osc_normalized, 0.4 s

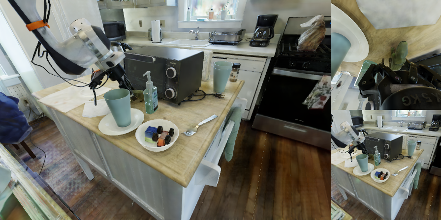R 545 -33 34, 31 -32 -90, 70 72 -1, 73. Camera 98 -504 350, 70 46 -54, 53 -85 -4

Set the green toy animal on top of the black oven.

[0.003, 0.002, -0.001, 0.000, 0.000, 0.000, -0.64]
